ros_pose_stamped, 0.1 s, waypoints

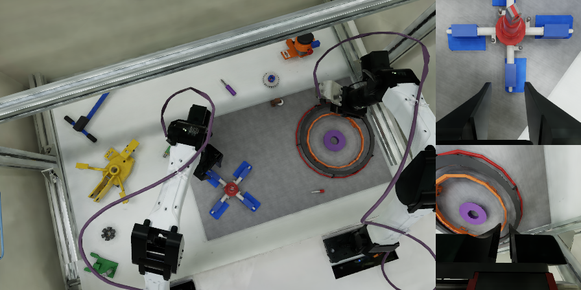R 390 -387 62, 11 25 -96, 91 -42 0, 18. L 330 61 71, -14 -7 -99, -55 84 2, 43. Camera 233 70 956, 18 -5 -98, -28 -96 0
right_pose: {position: {x: 0.3901, y: -0.3868, z: 0.0616}, orientation: {x: -0.834, y: -0.534, z: -0.115, w: 0.074}}
right_gripper: {position: 0.0182}
left_pose: {position: {x: 0.3300, y: 0.0612, z: 0.0711}, orientation: {x: 0.287, y: -0.955, z: 0.015, w: 0.078}}
left_gripper: {position: 0.0429}

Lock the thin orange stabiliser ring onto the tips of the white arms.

right_pose: {position: {x: 0.3905, y: -0.3893, z: 0.0608}, orientation: {x: -0.838, y: -0.530, z: -0.111, w: 0.070}}
right_gripper: {position: 0.0181}
left_pose: {position: {x: 0.3299, y: 0.0619, z: 0.0709}, orientation: {x: 0.288, y: -0.954, z: 0.021, w: 0.081}}
left_gripper: {position: 0.0426}
